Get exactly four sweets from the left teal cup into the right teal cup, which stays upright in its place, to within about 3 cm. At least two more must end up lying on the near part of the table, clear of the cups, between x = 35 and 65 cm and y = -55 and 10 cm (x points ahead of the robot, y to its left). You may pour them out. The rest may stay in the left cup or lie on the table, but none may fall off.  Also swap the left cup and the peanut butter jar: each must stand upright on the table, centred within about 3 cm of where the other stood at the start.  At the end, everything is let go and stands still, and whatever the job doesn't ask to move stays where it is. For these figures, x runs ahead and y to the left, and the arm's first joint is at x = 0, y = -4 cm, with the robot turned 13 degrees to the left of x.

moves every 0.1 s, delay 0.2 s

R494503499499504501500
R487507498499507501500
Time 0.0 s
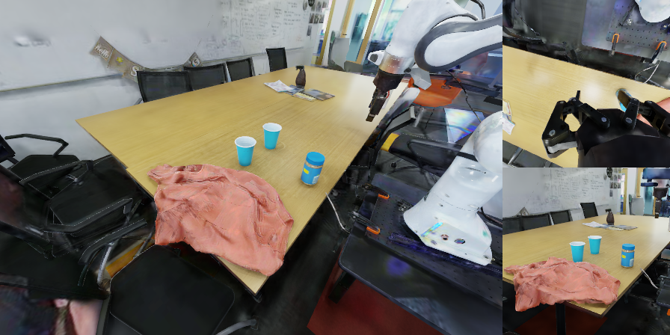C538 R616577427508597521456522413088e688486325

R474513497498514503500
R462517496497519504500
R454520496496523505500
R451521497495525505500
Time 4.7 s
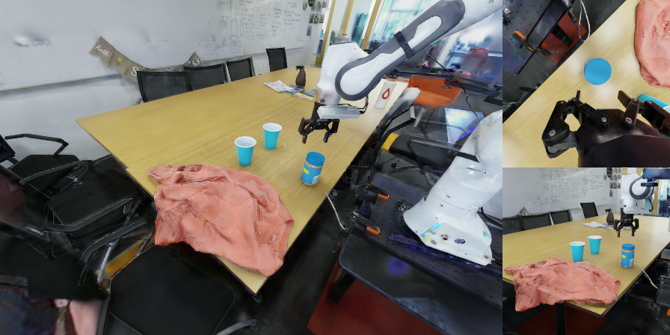C538 R568608421500600499401500485088e645476361

R504540485
R505537479
R507526476
R508517475
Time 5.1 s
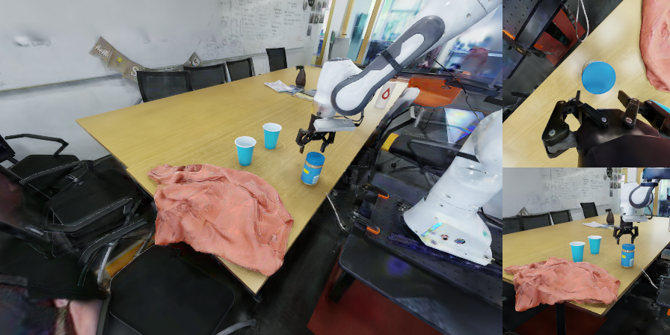C538 R567620418500600498401499485088e640477365

R509509478
R509504481
R509501487502498499460
R508499492502498500460
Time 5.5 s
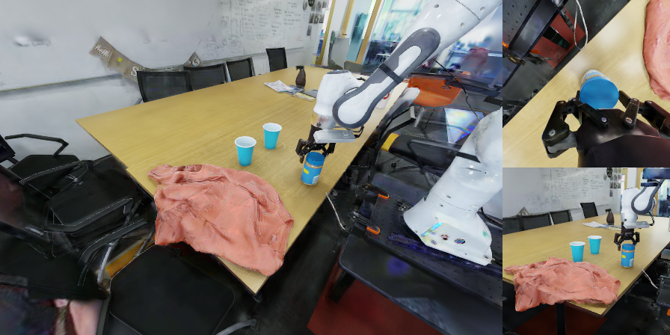C538 R567625411500600498401500485088e638478366

R508497496502498500460
R507497497503499500460
R507497497502499500460
R507497498502498500460
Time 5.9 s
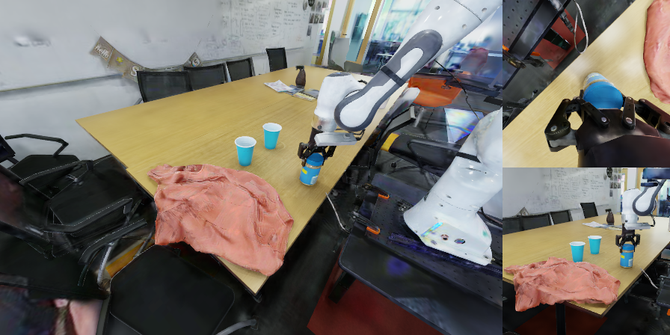C538 R568626410500600497401500485075e638478366

R507490498502498500460
R507483497
R505472494502501500490
R503461491502504500490
R499462482502511499490
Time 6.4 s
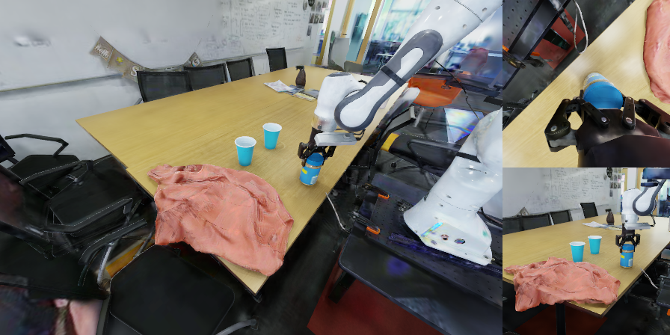C538 R568625410500600498401500486075e639477365

R495467475502517499490
R492477469501522499490
R491484466501524499490
R492489466501525499490
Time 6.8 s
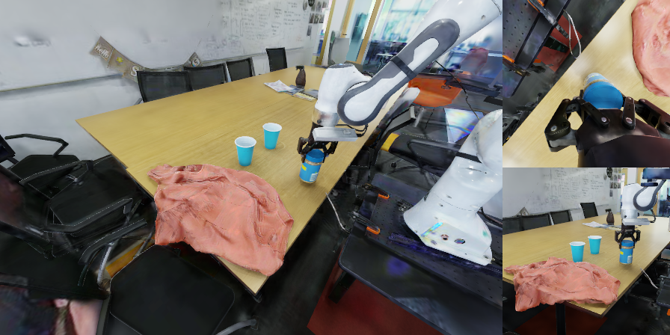C538 R564618404500600499400500500075e642476361

R492490467501526499490
R492490468501527499490
R492490468501527500490
R491490469501527500490
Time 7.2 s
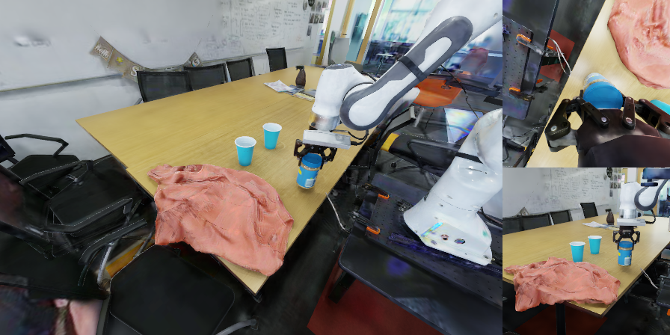C538 R559618393500600499405500530075e641476358

R490490469501527499490
R490493472501526499490
R490496474501524499490
R492503483500517499490
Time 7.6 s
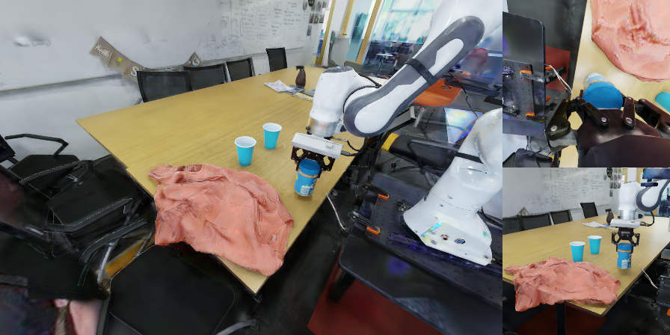C538 R555618384500600499415500552075e641476357

R494509490500511499490
R496511498501506500490
R496510503501503500490
R497508505
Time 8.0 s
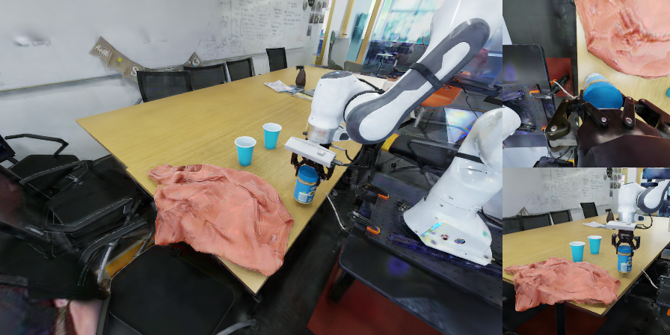C538 R554620378500600498424502565075e638476357

R497506506
R497503508503499501490
R498502508503499501490
R498499509503499501490
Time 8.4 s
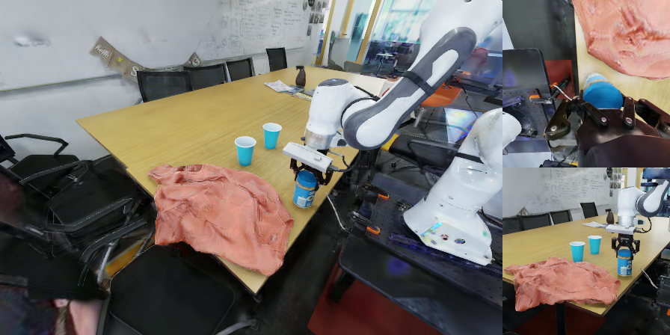C538 R553624377500600497425503566075e635477359

R499497509503498500490
R499495510504498500514
R499494510504498500513
R499494510503499500513
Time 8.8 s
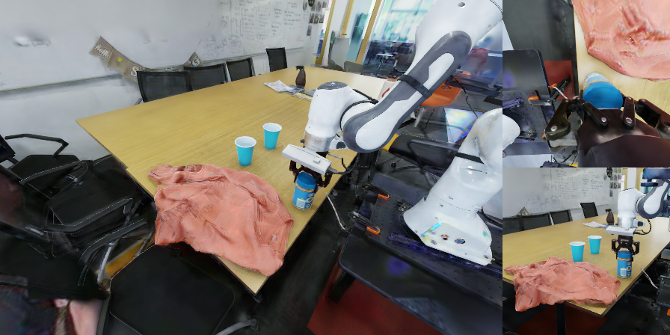C538 R553625377500600497425502566078e634478360

R500495509503499500508
R503497508503499500500
R505498508503499499500
R505498508503499499500
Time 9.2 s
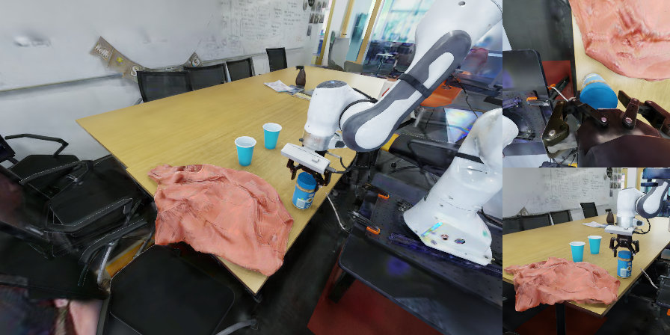C538 R552625377499600497425501566088e634478360

R505498508503498499500
R505498508503498499500
R505498508503498499500
R505498508502498499500
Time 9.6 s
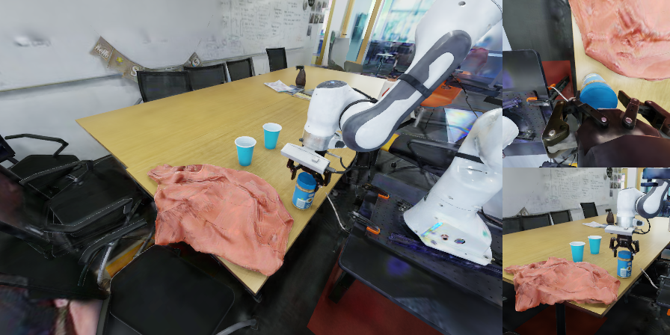C538 R552625377500600497425501566088e635478360

R505491508
R505484508
R505470508
R506458507
R503452510501500501500
R502451512499501503500
R497463521496504508500
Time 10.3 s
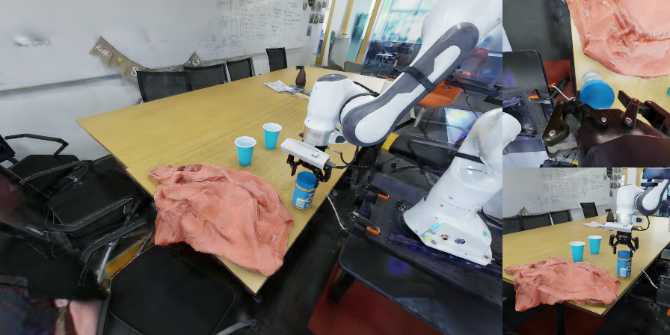C538 R551618379499600498426501568088e638476357

R493475530493507511500
R490488537490509514500
R485497541489511516500
R482501542489511517500
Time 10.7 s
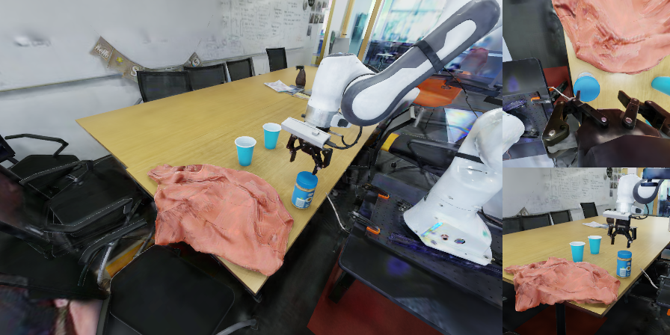C538 R547608385488599492433498575088e644475355

R480504542490511517500
R477505542490511517500
R476505542490512517500
R475506543490512517500
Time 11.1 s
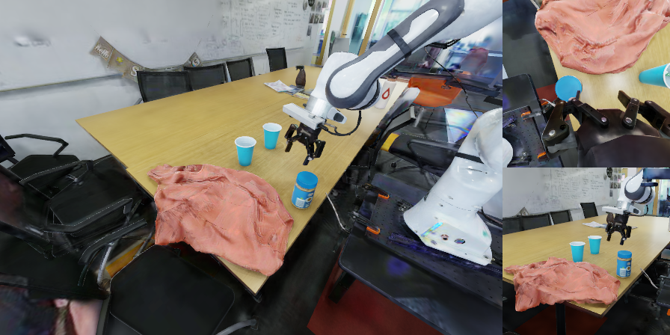C538 R542608397468593484447497584088e641476359

R475507544490511518500
R475509545491511519500
R475511545492511520500
R474514543493510521500
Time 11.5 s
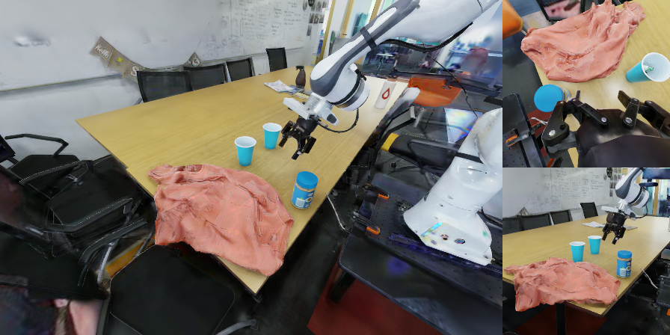C538 R535609408449584481462498592088e635479367

R474516542494510522500
R474519541495510522500
R475521541497510523500
R475523541498510523500
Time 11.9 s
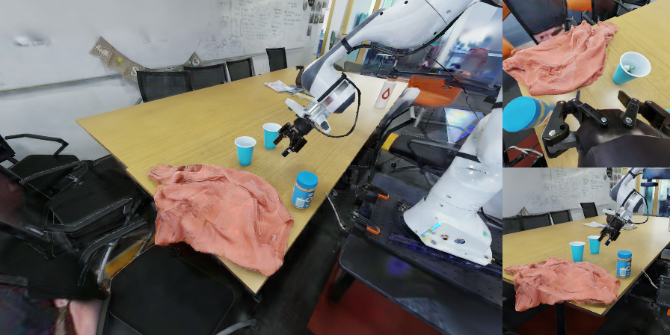C538 R528614419431570483476500597088e628484376

R477522540499510522500
R483516532500507517500
R486513529501506515500
R487509525501505513500
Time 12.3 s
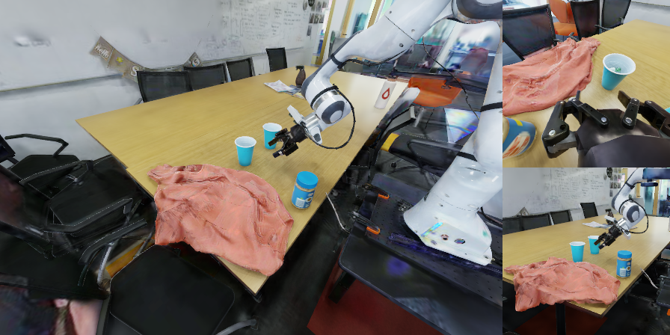C538 R522621429416554489488501599088e622490386

R488506522502505512500
R490506520502504511500
R493505517502503509500
R496502513502501507500
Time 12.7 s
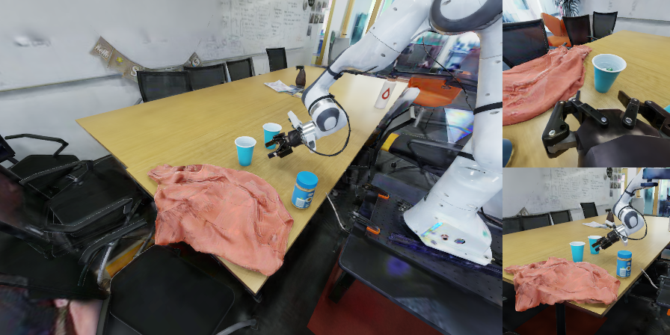C538 R518625434410543494495502600088e618496393

R497501512503501506500
R497500512503502506500
R497500512503502506500
R497501512502502507500
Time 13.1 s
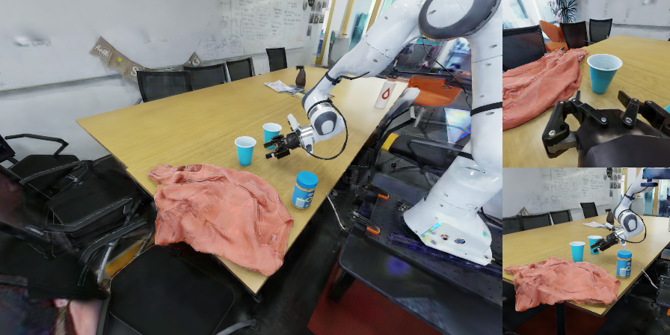C538 R517626437408540496497502600088e617499396

R498501512502502506500
R500500510503501505500
R501499508503500503500
R501497506503500503500
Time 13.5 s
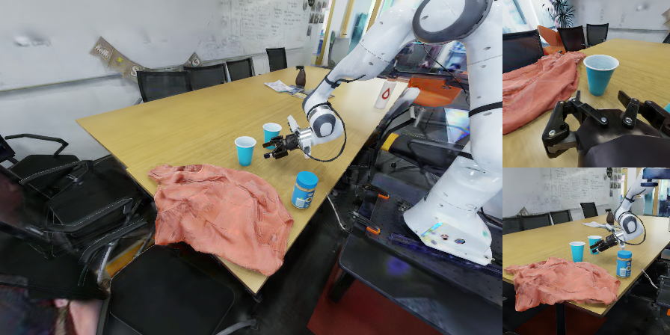C538 R515628439407536498499503600088e616501398

R501495505503500502500
R501495504503500502500
R502495504503499502500
R502496504503499502500
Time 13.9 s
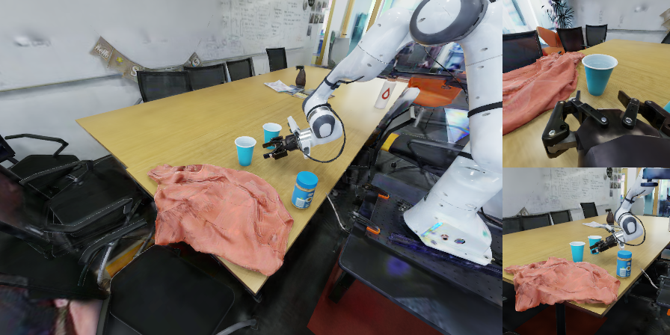C538 R515628439407536498499503600088e616502398

R502496503503499502500
R502496503503499502500
R502496503503499502500
R502496503503499502500
R502496503503499502500
R503497503503499502500
R503498502
R502499501
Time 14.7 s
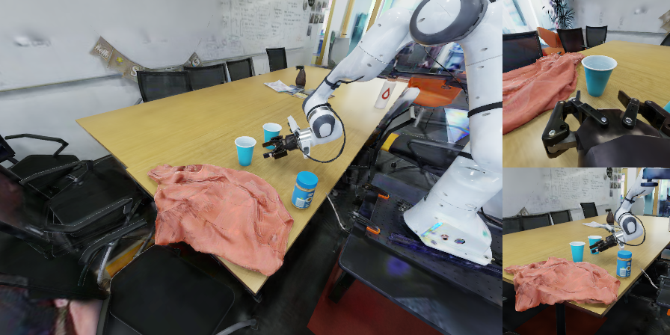C538 R515627440406534499499501600088e616502398

hold
R501500498
R501500498
R501500498
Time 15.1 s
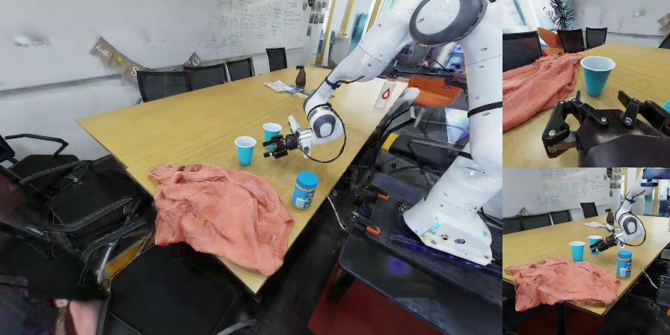C538 R515627440406534499499500600088e616503399

R501500498
R501500498
R501500498
R502500498
R502500499
R502500499
R496502500
R490504501
R478508502
R467512503
R459515502
R456518501
R458520501
R460519502499502497500
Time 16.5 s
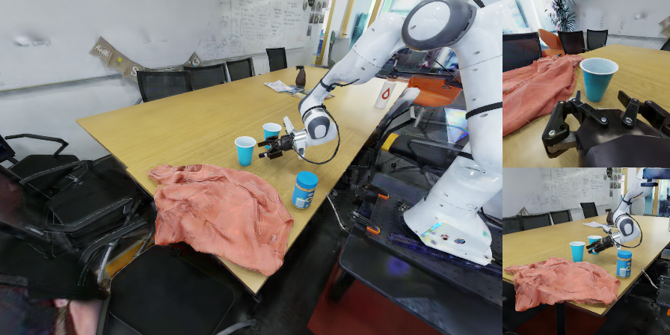C538 R507629440405532498497499600088e612507400

R466517503499502497500
R472514504499502497500
R478511504499502497500
R482509504499502497500
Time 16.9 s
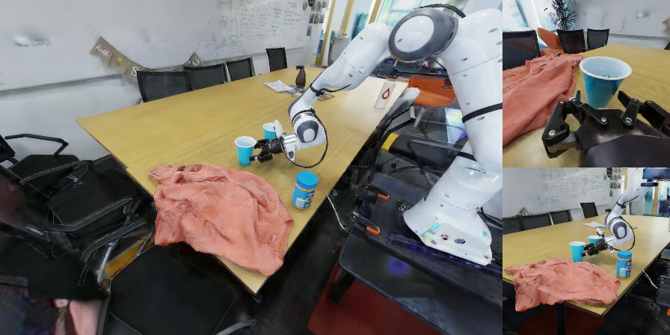C538 R497633440405532498497499600088e607513401

R487507503499502497460
R490505502498502498460
R493504502498502498460
R494503501498502497460
